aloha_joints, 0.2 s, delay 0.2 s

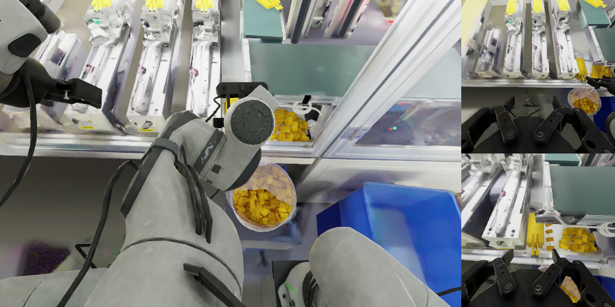R joints -48 -46 93 -152 92 163 -33, 459 -42 166, 60 0 -80, 1 -100 0, 88. L joints 4 -63 5 -162 3 126 8, 349 290 381, 46 1 -89, -3 -100 -3, 88. Camera 49 0 719, 48 -3 -88, -2 -100 2
[0.069, -1.097, 0.091, -2.820, 0.046, 2.200, 0.135, 1.00, -0.838, -0.807, 1.620, -2.649, 1.606, 2.850, -0.580, 1.00]

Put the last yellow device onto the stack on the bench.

[0.069, -1.097, 0.091, -2.820, 0.046, 2.200, 0.135, 1.00, -0.827, -0.795, 1.614, -2.654, 1.595, 2.861, -0.572, 1.00]
